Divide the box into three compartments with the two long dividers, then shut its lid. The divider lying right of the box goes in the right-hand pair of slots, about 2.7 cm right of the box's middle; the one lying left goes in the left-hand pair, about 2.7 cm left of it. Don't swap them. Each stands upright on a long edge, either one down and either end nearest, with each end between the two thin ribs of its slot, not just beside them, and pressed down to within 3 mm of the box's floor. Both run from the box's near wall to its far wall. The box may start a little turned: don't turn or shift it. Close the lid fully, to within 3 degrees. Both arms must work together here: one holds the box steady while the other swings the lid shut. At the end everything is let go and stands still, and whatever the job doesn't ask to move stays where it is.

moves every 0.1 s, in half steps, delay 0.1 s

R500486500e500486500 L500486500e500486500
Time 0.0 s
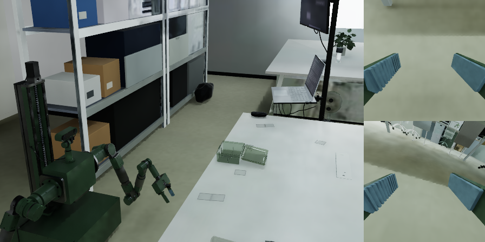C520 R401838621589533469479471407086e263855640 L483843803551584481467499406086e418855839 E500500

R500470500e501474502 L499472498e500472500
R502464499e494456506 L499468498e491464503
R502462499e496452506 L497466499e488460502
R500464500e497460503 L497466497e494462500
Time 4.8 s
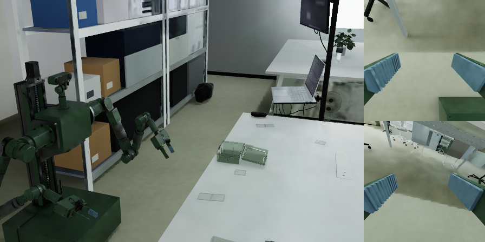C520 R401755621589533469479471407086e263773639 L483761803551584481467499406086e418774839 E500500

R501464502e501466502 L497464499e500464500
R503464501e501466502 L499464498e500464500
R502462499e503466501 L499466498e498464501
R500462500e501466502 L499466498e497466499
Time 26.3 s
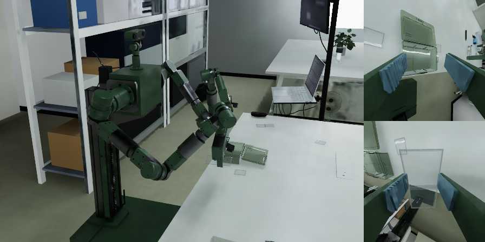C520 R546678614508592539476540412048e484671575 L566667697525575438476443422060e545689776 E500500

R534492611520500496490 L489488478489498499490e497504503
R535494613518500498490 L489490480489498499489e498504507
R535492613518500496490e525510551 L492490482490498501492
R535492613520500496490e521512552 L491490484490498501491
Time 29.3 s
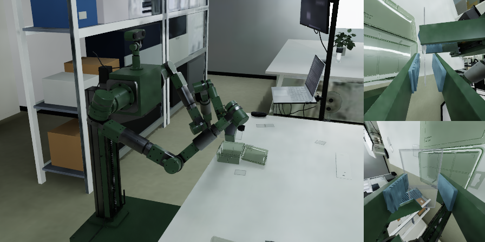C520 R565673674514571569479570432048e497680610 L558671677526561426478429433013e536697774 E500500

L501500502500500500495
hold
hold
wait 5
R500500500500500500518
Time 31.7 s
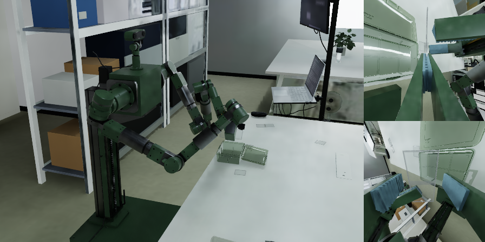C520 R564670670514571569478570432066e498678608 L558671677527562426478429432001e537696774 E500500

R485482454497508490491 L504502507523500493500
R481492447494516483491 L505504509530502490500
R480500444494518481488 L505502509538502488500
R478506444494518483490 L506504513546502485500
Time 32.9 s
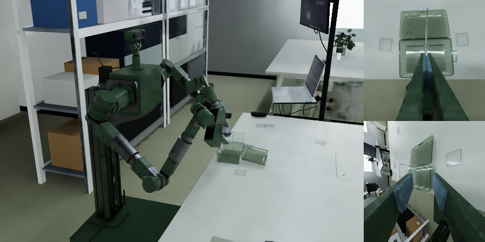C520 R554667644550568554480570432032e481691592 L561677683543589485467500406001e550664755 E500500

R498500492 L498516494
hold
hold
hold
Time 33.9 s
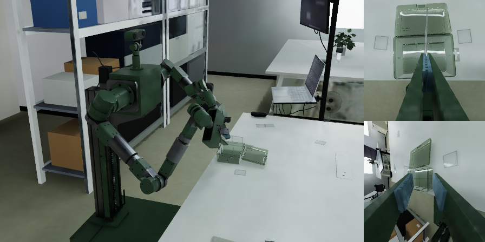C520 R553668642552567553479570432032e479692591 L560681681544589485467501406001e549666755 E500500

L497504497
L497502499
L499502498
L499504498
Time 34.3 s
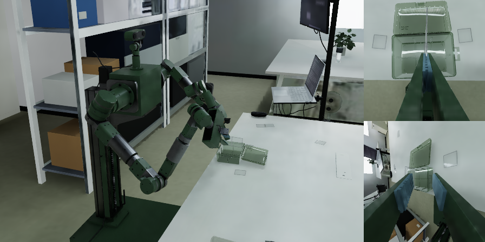C520 R553668642552567553479570432032e479692591 L560682681544589485467501406001e548666755 E500500

L497504499
L497504499
L497504499
L499502498500498500500
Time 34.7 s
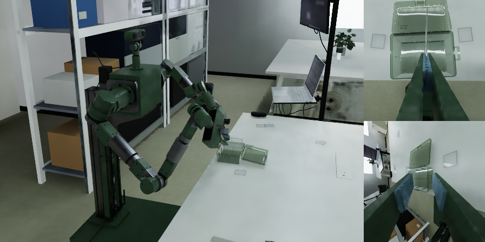C520 R553668642552567553479570432032e479692591 L559683681544589485467501406001e548667755 E500500

L499502496
L497504497
L497504499
L497502499
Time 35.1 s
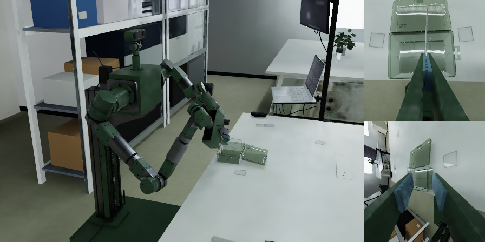C520 R553668642552567553479570432032e479692591 L559684680544589486468501405001e548667755 E500500

hold
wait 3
L499506498
L498510494
L496512495
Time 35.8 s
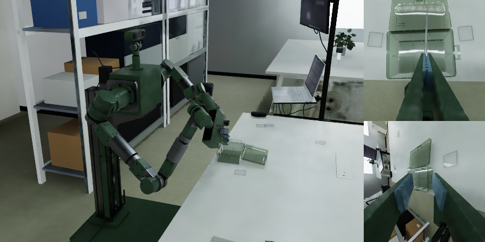C520 R553668642552567553479570432032e479692591 L558685680544589486468501405001e547668755 E500500

L497508497
L499506498
L499508498
L497508497e488512495
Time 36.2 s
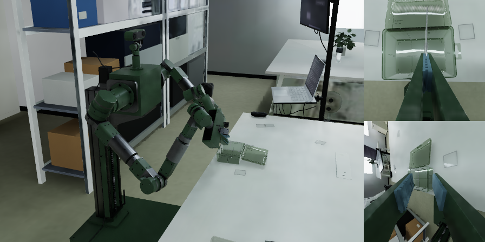C520 R553668642552567553479570432032e479692591 L558687679544589486468501405001e547669754 E500500

L497506499e485514494
L497506499
L499504498
L499504498
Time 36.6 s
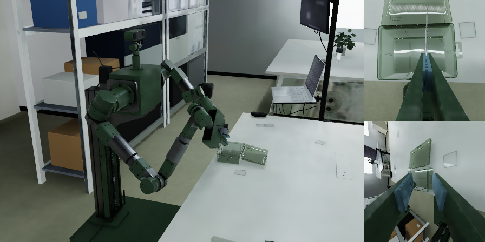C520 R553668642552567553479570432032e479692591 L557689678544589486468501405001e545671754 E500500

L497504499
L497504499
L499504498
L500504500e488512495
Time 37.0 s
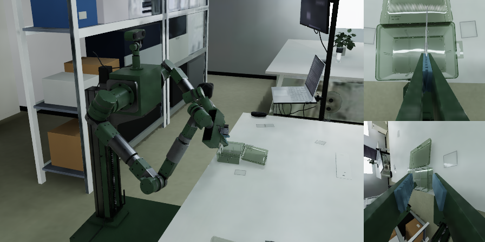C520 R553668642552567553479570432032e479692591 L557690678544589486468501405001e545672754 E500500

L500504500e488512495
L497506499
L499504498
L499502498
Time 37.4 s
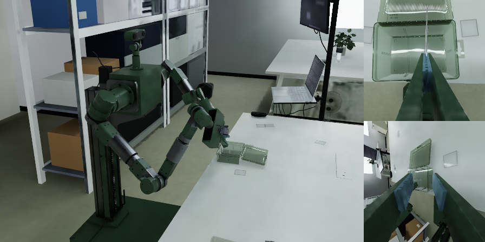C520 R553668642552567553479570432032e479692591 L557691678544589486468501405001e543673754 E500500

L497502499
L497502497
L499502496
L499502496e490508495
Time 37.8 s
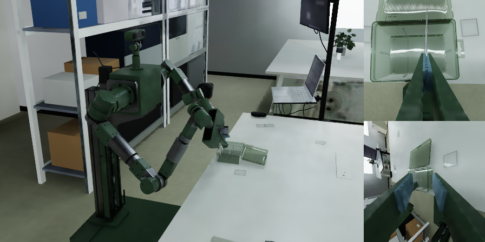C520 R553668642552567553479570432032e479692591 L557691678544589486468501405001e543674753 E500500

Le490508495
hold
hold
hold
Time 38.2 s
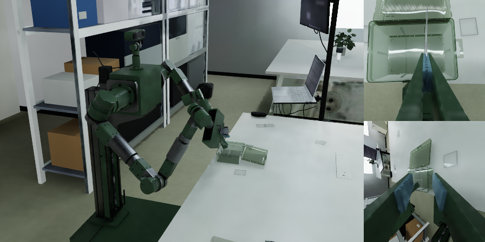C520 R553668642552567553479570432032e479692591 L557692677544589486468501405001e542675753 E500500

L503500501
L504500501500502500500
L504500499
L504502499
L503502497
hold
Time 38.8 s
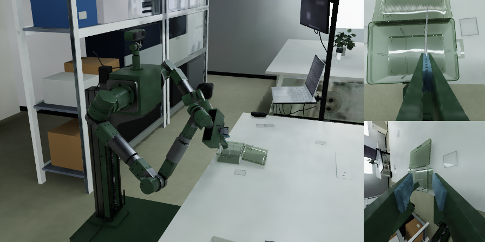C520 R553668642552567553479570432032e479692591 L557692677544589485467501406001e542675753 E500500

L501500497
L504500499e491508497
Le490510495
hold
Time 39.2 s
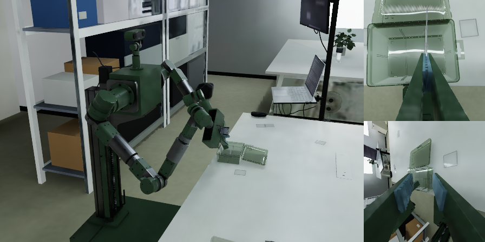C520 R553668642552567553479570432032e479692591 L558692676544589485467501406001e541675753 E500500

hold
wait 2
L501498497500498500500
L501498496500496500500
hold
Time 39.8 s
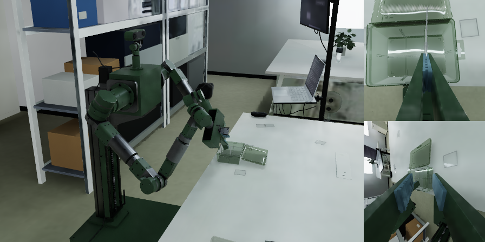C520 R553668642552567553479570432032e479692591 L558692676544589486468501405001e540676752 E500500

L499498496500496500500
L499498496500492500500
hold
hold
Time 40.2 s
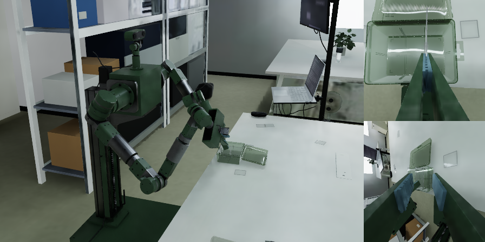C520 R553668642552567553479570432032e479692591 L558692675544589488471501404001e539675751 E500500

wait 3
L500502500
L498504501
L498504501
L498502501
L497502499
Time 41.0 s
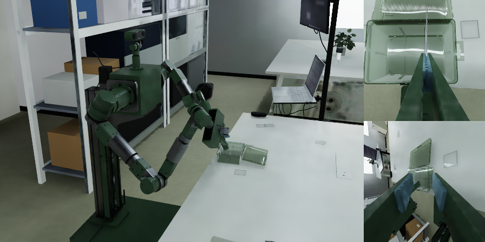C520 R553668642552567553479570432032e479692591 L558692675544589488472501404001e539675751 E500500

L497504499500498500500
L497504499
L497502499500498500500
hold
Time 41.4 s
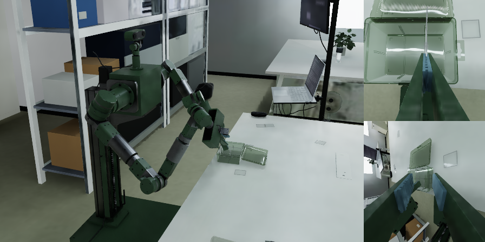C520 R553668642552567553479570432032e479692591 L557693675544589488473501404001e539676750 E500500

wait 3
L500502500
L498504501
hold
hold
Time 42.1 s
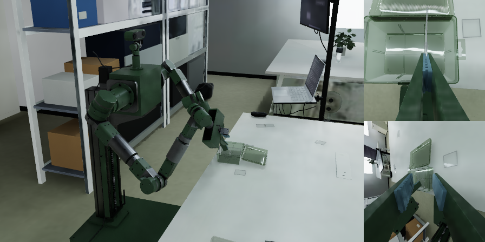C520 R553668642552567553479570432032e479692591 L557694675544589488473501404001e538676750 E500500

hold
hold
hold
L502500499
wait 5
L502500499
L504500499
hold
hold
hold
hold
L500502500
L500504500
L500504500
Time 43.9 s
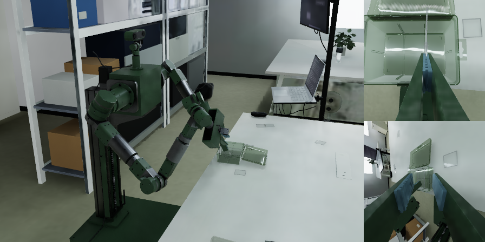C520 R553668642552567553479570432032e479692591 L557694675544589488473501404001e538676751 E500500

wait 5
L498500501
L496500501
hold
hold
hold
hold
L500502500
L500504500
hold
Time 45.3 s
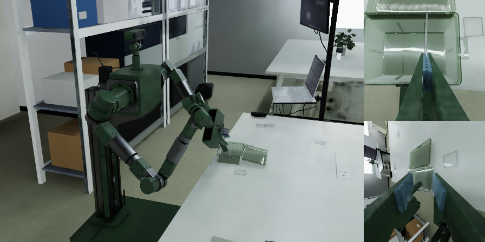C520 R553668642552567553479570432032e479692591 L557695675544589488473501404001e538677751 E500500

L500504500
L500504500
L500504500
Le489508497
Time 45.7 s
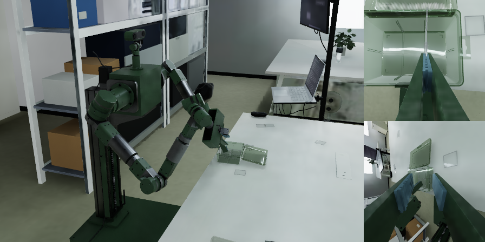C520 R553668642552567553479570432032e479692591 L557696675544589488473501404001e538677751 E500500

Le491508497
hold
hold
hold
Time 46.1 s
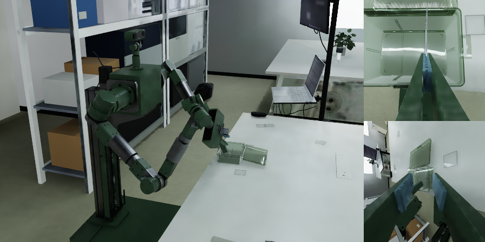C520 R553668642552567553479570432032e479692591 L557697675545589488473501404001e537679751 E500500

hold
L500500500
L500502500
L500504500
hold
L500504500
L500504500
L501504502e489510497
Le487512498
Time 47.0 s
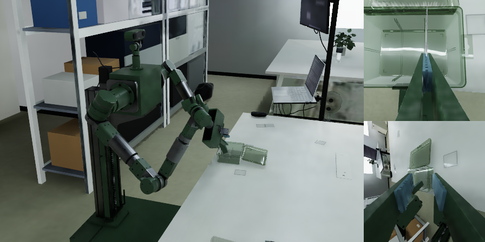C520 R553668642552567553479570432032e479692591 L557697675545589488473501404001e537679751 E500500

hold
hold
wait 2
L500502500500500500522
L500500500500500500522
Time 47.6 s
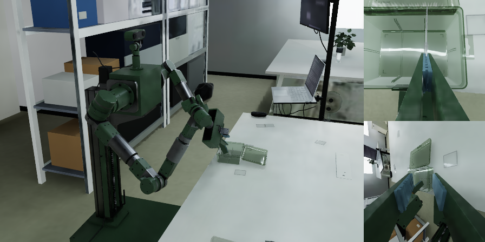C520 R553668642552567553479570432032e479692591 L557698675545589488473500404006e535680751 E500500

L500498500500500500510
hold
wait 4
L500480500
L500458500
